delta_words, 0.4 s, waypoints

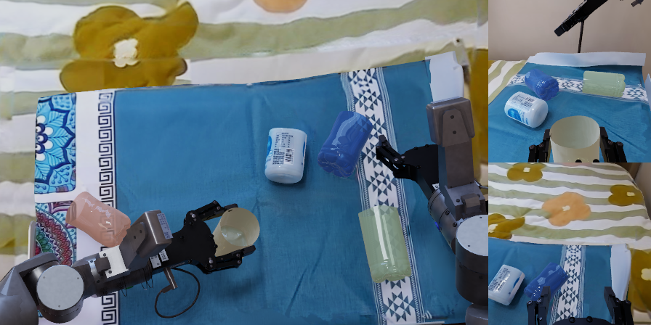R 233 948 385, -16 58 80, 98 -1 20, 70. L -10 1023 272, 91 22 36, 37 1 -93, 59. Camera 1121, 0 94 35, 100 0 0

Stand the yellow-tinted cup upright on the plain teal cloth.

L right 3 down 19 near 11 tipaway 2 cw 2 tipright 4 close 7
